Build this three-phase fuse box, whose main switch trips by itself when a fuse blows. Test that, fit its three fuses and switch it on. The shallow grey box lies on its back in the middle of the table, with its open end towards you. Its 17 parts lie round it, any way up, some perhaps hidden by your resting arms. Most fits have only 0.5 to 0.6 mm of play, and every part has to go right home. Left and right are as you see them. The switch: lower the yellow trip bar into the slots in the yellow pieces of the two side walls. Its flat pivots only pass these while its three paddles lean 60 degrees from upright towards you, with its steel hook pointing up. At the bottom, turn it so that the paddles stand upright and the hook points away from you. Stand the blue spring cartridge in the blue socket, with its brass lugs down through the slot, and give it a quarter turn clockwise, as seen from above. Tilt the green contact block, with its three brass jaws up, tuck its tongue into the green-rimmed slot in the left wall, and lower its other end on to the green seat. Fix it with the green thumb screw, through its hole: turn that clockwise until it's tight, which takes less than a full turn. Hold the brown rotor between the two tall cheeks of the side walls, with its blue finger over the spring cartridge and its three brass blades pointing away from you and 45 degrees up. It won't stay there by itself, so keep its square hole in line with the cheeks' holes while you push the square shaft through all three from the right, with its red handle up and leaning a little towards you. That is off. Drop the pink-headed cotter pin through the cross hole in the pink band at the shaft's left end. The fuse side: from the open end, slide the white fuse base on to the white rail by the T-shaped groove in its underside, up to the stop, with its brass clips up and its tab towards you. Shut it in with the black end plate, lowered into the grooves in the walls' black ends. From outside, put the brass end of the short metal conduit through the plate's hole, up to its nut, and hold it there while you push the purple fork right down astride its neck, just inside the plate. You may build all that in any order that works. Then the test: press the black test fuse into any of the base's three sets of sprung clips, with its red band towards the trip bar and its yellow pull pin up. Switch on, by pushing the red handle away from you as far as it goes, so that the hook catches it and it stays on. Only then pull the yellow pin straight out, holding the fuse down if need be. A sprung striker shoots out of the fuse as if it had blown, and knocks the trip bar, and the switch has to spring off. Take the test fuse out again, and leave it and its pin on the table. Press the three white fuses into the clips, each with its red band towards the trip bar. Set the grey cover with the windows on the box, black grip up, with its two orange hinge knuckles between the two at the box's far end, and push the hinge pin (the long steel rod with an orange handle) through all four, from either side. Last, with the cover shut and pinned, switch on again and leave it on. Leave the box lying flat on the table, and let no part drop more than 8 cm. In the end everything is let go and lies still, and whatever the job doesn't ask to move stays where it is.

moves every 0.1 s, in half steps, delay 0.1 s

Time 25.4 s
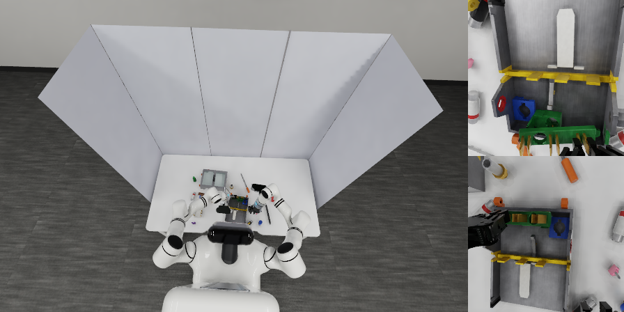C560 R536853344482598492598518495017e584771309 L504866375532590531405529514011e438773320

L492504500e494490508
L492500504
L494500502
L494502502500500502490
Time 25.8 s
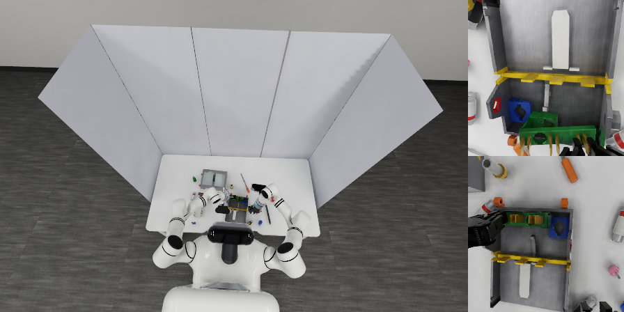C560 R536853344482598492598518495017e584771309 L503866375532590531405529514011e437772321

L494502500
L492504500500500504490
L492504500
L492504500
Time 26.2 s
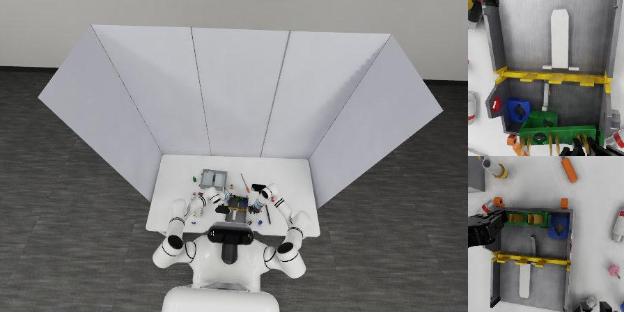C560 R536853344482598492598518495017e584771309 L503866375532590531405528514011e437771321

L492504500e502492508
L492504500e502492508
L492502502
L492502502
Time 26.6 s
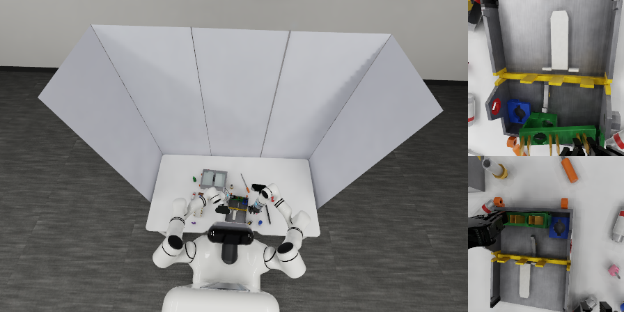C560 R536853344482598492598518495017e584771309 L503867375531590531405528514011e437771322

L492502502
L492502502
L492502502
L494502502
L494502502
L496502500
L496502500
L496502500
hold
L496500500
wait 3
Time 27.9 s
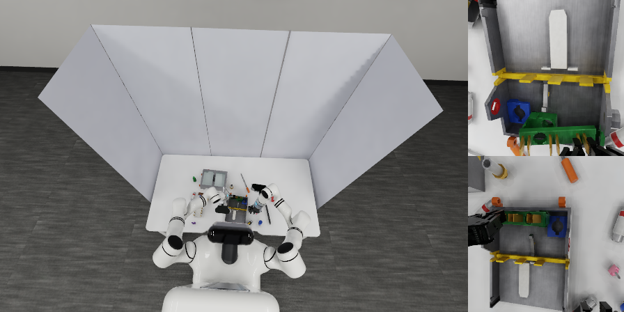C560 R536853344482598492598518495017e584771309 L502867375531590531405528514011e437770322

hold
L500500498
L502498498498496498490
L502496500
L502496500
L504498500
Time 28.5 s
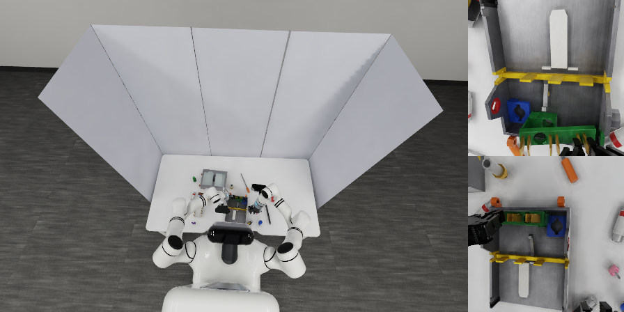C560 R536853344482598492598518495017e584771309 L502867375530590531405528513011e436770322

L504498498
L504498498
L504500500
L504500500
L504500502
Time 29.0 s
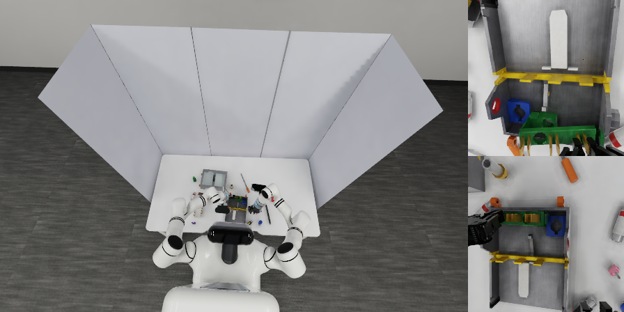C560 R536853344482598492598518495017e584771309 L501867375530590531405528512011e436770322

L502500500
hold
L500500500e494492506
Le496492506
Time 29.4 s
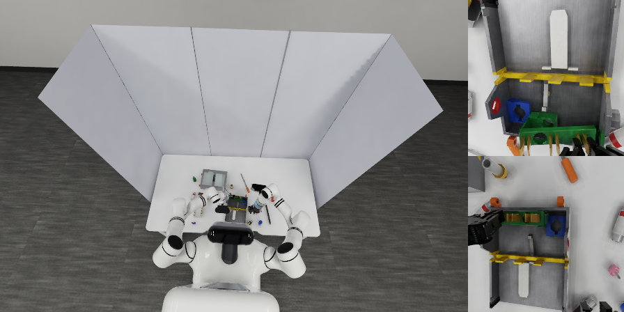C560 R536853344482598492598518495017e584771309 L501867375531590531405528512011e436770322

L498502500
L496504500
L496504500
hold
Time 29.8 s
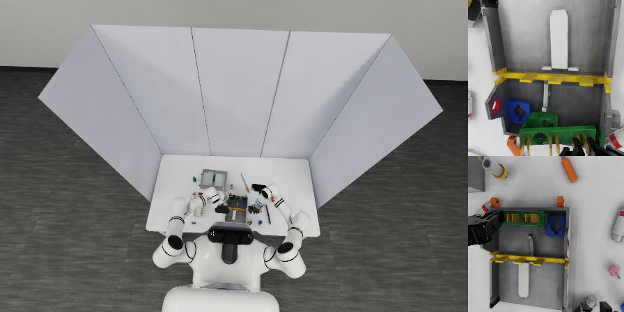C560 R536853344482598492598518495017e584771309 L501867375531590531405529512011e436770323

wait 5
L496502500
L494504500
L494504500
hold
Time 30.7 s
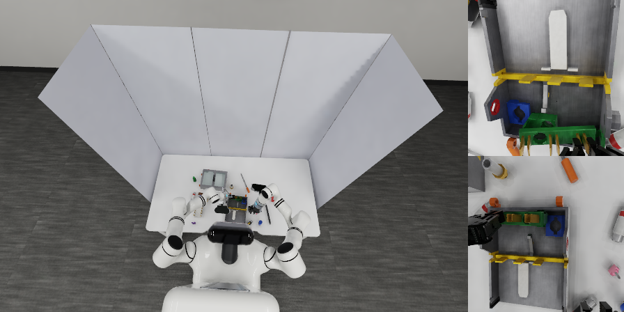C560 R536853344482598492598518495017e584771309 L501867375531590531405529512011e436770322

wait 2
L498502500
L498504500
L498502500
L496500498
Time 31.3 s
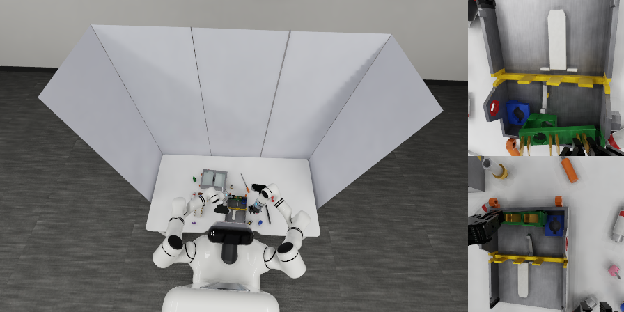C560 R536853344482598492598518495017e584771309 L501868375531590531405529512011e436770322

L498502498
L500502498
L500504498
L502504500
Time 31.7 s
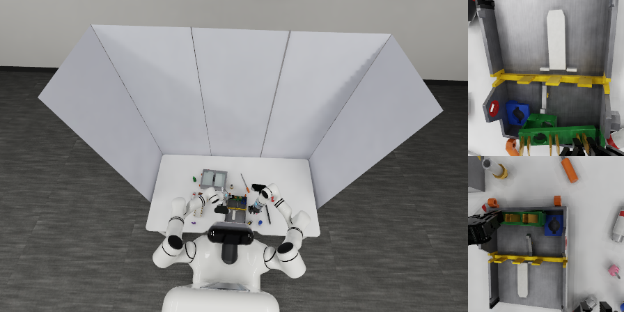C560 R536853344482598492598518495017e584771309 L500868375531590531405529512011e436770322

L500502500
L500498500
L500498498
L500498496
